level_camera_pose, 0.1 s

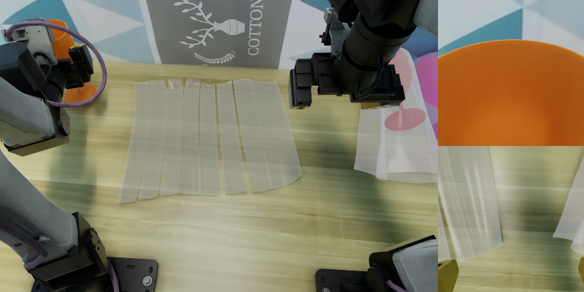R 171 379 329, 2 97 24, 100 -1 -3, 94. L -345 412 507, -19 15 97, 98 0 19, 77. Camera 551, -3 83 55, 100 3 0
R543595332502597524600499497094 L414603377481515597598500519077

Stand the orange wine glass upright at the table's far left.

L414607376481515597598500519073
